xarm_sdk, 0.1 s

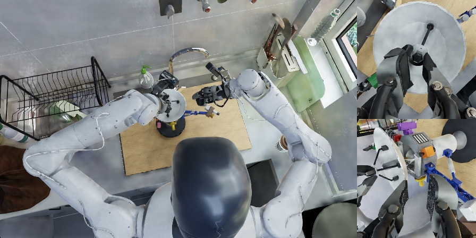R 473 -9 271, 3 81 -59, -1 -59 -81, 25. L 437 111 308, 42 -29 -86, -61 -79 -3, 11. Camera 50 48 1243, 32 1 -95, 1 -100 -1
right.set_servo_cartesian([473.5, -9.1, 270.9, -126.2, -0.6, -1.8])
right.set_gripper_position(173)
left.set_servo_cartesian([437.1, 111.2, 308.3, -178.0, -30.7, -38.5])
left.set_gripper_position(80)

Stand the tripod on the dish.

right.set_servo_cartesian([473.5, -9.3, 270.8, -126.2, -0.6, -1.8])
right.set_gripper_position(175)
left.set_servo_cartesian([436.4, 111.4, 305.7, -177.7, -30.6, -38.3])
left.set_gripper_position(0)
